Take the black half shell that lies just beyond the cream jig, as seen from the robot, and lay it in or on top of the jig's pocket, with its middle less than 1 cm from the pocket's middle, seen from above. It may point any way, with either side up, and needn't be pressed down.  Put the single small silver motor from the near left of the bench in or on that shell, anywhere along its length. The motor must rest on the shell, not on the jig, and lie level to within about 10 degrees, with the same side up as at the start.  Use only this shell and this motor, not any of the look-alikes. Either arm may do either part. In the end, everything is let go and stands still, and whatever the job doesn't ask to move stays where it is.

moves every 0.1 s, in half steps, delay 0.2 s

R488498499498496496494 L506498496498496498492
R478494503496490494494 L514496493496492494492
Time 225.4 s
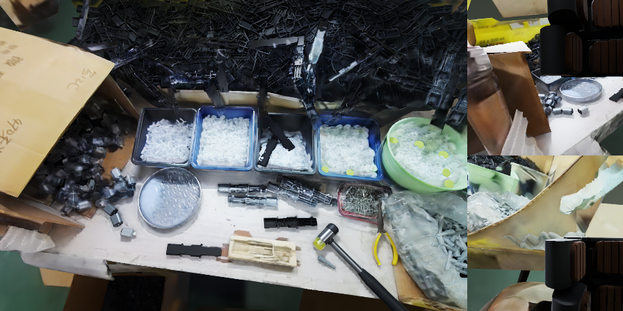C565 R610594207507536593405473517145e586591132 L400594238506536593600500494147e367580175

R476492503496488494500 L516494491496492492500
R476492501498490494500e481494473 L516494493498490492500e484504465
R474494501498490492500e474492469 L516496493498490494500e478502459
R482498499496492496500 L510502490496494498500
R484496503496492496493 L512498495498494494493
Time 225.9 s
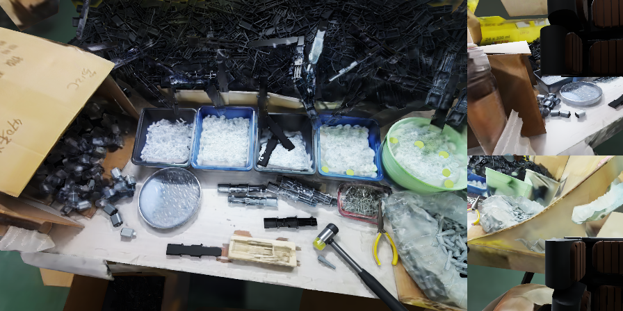C565 R603592207500538592402480508139e584590128 L403593235501539592600496501138e368583169

R478494507496490494493 L516496495496492492493
R474494507496488492500 L516496495496490492500e501508476
R476496507498488492500e491494484 L516496495496490494500e499506474
R476496507496488492500e489494483 L514498493494490494500
R476498507494490494494 L516496495496490492494
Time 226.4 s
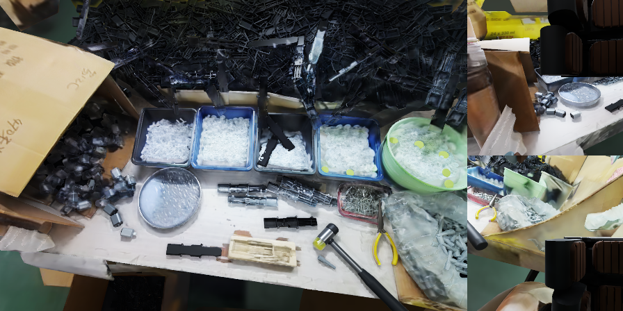C565 R597591207493543590401486499131e583589125 L407593233496543590599492508131e368585164

R477496511496488494494 L516496497496490494494
R477496513496488492500 L516498499496490494500
R477496513498488492500 L516498499498490492500
R479496511498488492500 L516496499498490492500
R479498513496488492494 L516498499496490492493
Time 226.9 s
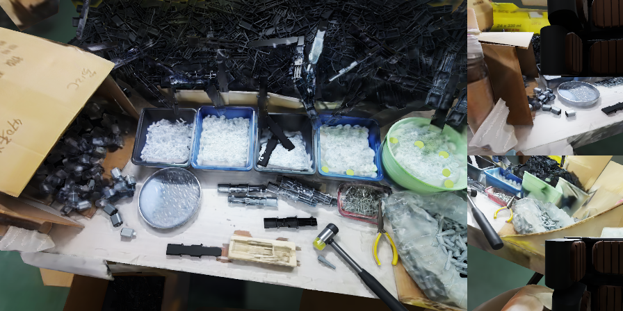C565 R590591209487547587401491490125e582588122 L411592231491547588598487517125e372587160

R479498515496488492494 L516498501496490492493
R477498517496488492500 L516498501496490494500
R479498517496488492500 L514498501496490494500
R479496515496490494500 L514498503496490492500
R481498515496490494494 L514498503496490492494
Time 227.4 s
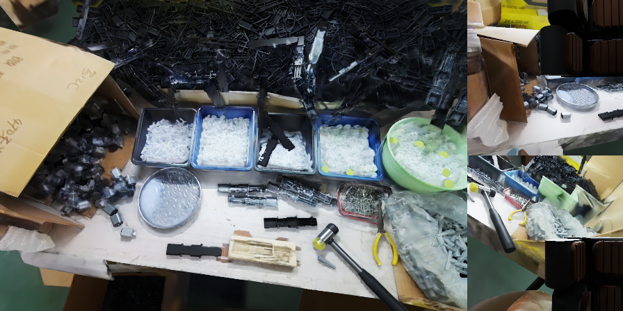C565 R583591213481553582402498479119e584589122 L416591231487552585595483525118e377590156

R481500519496488492494 L514498503496490494494
R481500521496488492500 L514500505496490494500
R479498521498488492500 L516500505496488492500
R483498519498488494500 L514500505496490492500
R483502519496488494494 L512500505496490494493
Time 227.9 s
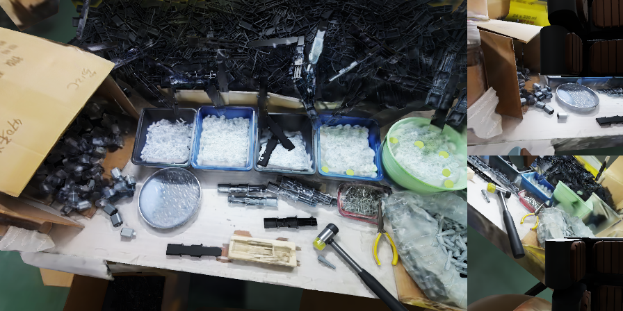C565 R577591217476558578405503469113e586589123 L420591231482556581592479534112e382592153

R483502521496490492493 L512500507496490494493
R483500523496490492500 L514500507496490492500
R483500523496488492500 L514500507496490492500
R483500521496488492500 L514502507496490494500
R491500512500494496500 L508500506498494496500
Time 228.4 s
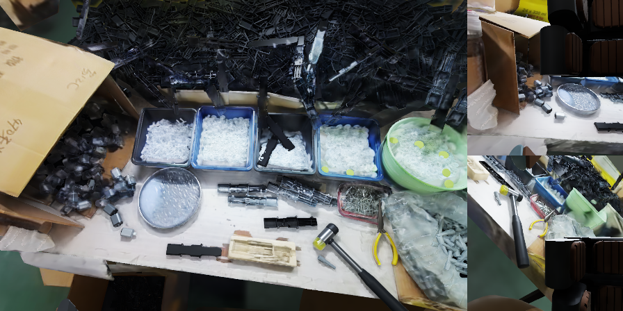C565 R572592221472564571409507458106e588590124 L423591232479561577587477543105e387593151

R491500514500494496494 L506500508498494494494
R485502523496490494494 L510502510496490494494
R485502525496488494500 L512502509494490494500
R485502525496488492500 L512502509496490492500
R485502525496488492500 L513502511496490492500
